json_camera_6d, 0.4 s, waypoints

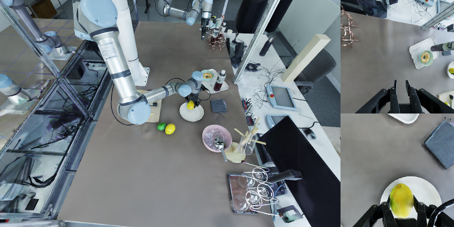R 177 -70 1216, -1 58 82, 77 53 -37, 63. L 319 -740 1443, -3 78 62, -6 62 -78, 30. Camera 1001, 1 -57 -82
{"right": {"position": [0.177, -0.070, 1.216], "rotation": [0.643, -0.620, 0.449, 0.766, 0.530, -0.365], "gripper": 0.063}, "left": {"position": [0.319, -0.740, 1.443], "rotation": [0.997, 0.066, -0.029, -0.063, 0.618, -0.784], "gripper": 0.030}}

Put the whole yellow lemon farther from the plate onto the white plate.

{"right": {"position": [0.177, -0.067, 1.220], "rotation": [0.642, -0.624, 0.446, 0.767, 0.528, -0.365], "gripper": 0.023}, "left": {"position": [0.319, -0.740, 1.443], "rotation": [0.997, 0.066, -0.028, -0.063, 0.618, -0.784], "gripper": 0.030}}
